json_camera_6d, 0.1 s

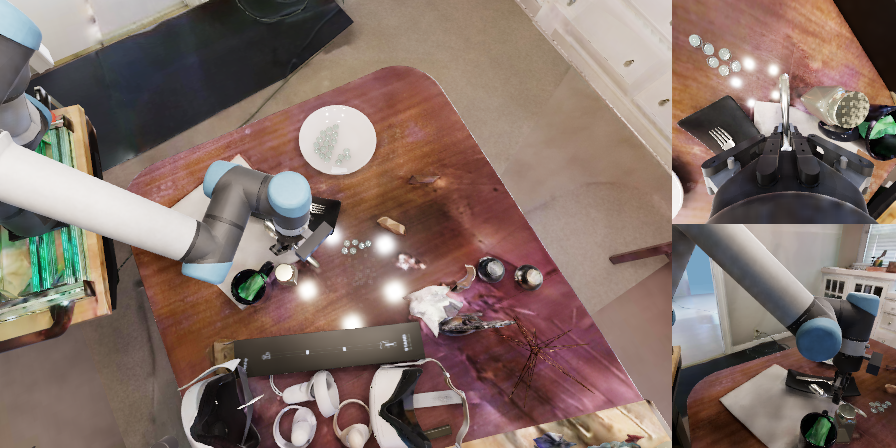R -109 47 900, -10 36 93, -65 69 -33, 9. Camera 948, 0 -27 -96
{"arm": {"position": [-0.109, 0.047, 0.900], "rotation": [0.755, 0.634, -0.166, -0.649, 0.685, -0.332], "gripper": 0.009}}

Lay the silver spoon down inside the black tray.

{"arm": {"position": [-0.106, 0.046, 0.894], "rotation": [0.756, 0.632, -0.172, -0.649, 0.686, -0.329], "gripper": 0.000}}
